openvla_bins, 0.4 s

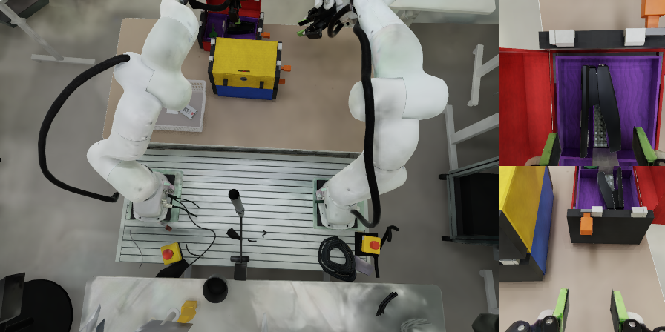R 204 -550 1146, -76 5 64, 13 -97 22, 40. L -46 -623 1186, 17 21 96, -6 98 -20, 67. Camera 1164, 0 -22 -98

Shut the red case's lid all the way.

95 129 143 128 127 128 121 126 121 117 137 133 94 191
